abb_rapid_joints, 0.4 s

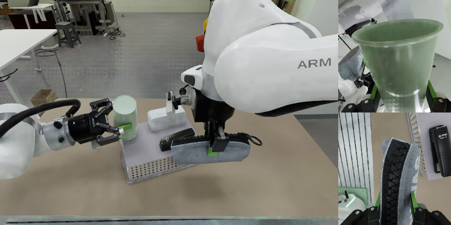R joints 31 -26 17 -139 8 114 -48, 270 -98 193, 0 0 -100, 100 5 -1, 47. L joints -84 -66 80 -161 -91 153 12, 389 137 202, 30 -95 12, 87 32 39, 72. Camera -67 19 571, 78 -2 -62, -2 -100 1
T_ROB_R: MoveAbsJ [30.8,-26.1,16.6,-139.2,8.1,113.5,-47.6], vmax, fine, tool0;
T_ROB_R: g_MoveTo 46.5;
T_ROB_L: MoveAbsJ [-83.7,-66.1,79.9,-161.2,-90.8,152.8,11.8], vmax, fine, tool0;
T_ROB_L: g_MoveTo 72.4;

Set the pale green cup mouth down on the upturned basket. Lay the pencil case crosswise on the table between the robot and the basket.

T_ROB_R: MoveAbsJ [33.7,-13.0,26.5,-137.4,7.6,125.3,-35.6], vmax, fine, tool0;
T_ROB_R: g_MoveTo 6.7;
T_ROB_L: MoveAbsJ [-95.4,-68.4,85.5,-157.8,-104.4,152.7,6.9], vmax, fine, tool0;
T_ROB_L: g_MoveTo 32.4;
